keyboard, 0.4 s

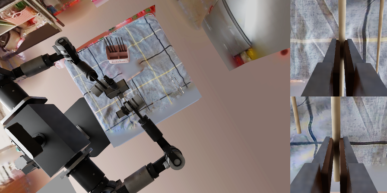R -108 1268 -39, 0 100 0, 87 0 49, 5. L -164 1272 60, 13 96 -23, -87 0 -49, 3. Camera 1387, 0 100 4, 100 0 0

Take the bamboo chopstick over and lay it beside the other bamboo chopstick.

R> z15 L> x3
